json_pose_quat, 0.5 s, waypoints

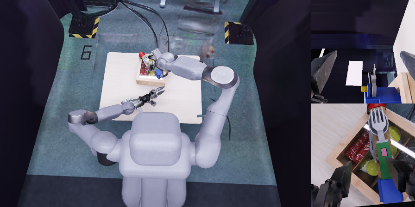R 610 57 209, 36 34 -87, 66 -76 -3, 52. L 463 -44 150, 50 -86 7, 6 -4 -100, 87. Camera -40 0 1374, 30 1 -95, 4 -100 0
{"right": {"position": [0.610, 0.057, 0.209], "rotation": [0.102, -0.906, -0.335, -0.236], "gripper": 0.052}, "left": {"position": [0.463, -0.044, 0.150], "rotation": [0.201, -0.169, 0.662, -0.702], "gripper": 0.087}}

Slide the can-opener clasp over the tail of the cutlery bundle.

{"right": {"position": [0.598, 0.053, 0.217], "rotation": [0.091, -0.905, -0.334, -0.246], "gripper": 0.053}, "left": {"position": [0.463, -0.044, 0.149], "gripper": 0.088}}
